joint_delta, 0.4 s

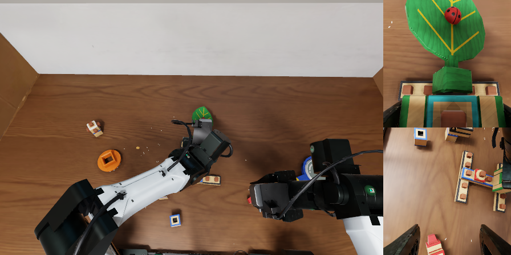R joints 1 60 61 -81 -39 -98, 168 -145 221, 14 62 -77, 96 11 27, 48. L joints -48 101 63 -16 -29 -34, 361 -5 112, 71 -3 -70, -5 -100 0, 64. Camera 54 4 754, 49 3 -87, 3 -100 -2

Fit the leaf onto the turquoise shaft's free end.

R500500500500500500501 L503500491526505514460
